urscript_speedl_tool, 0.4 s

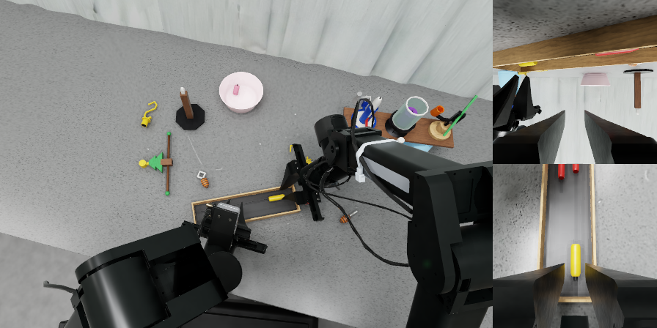R 99 698 200, -50 86 -10, -19 1 98, 21. L -14 655 157, 26 35 90, -96 1 28, 24. Camera 743, 2 93 36, 100 -2 0

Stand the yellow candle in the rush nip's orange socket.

speedl(in_tool([-0.003, 0.000, 0.003, 0.00, 0.00, 0.00]), a=5) # right
rq_move(192) # right
speedl(in_tool([0.000, 0.000, 0.000, 0.00, 0.00, 0.00]), a=5) # left
rq_move(184) # left
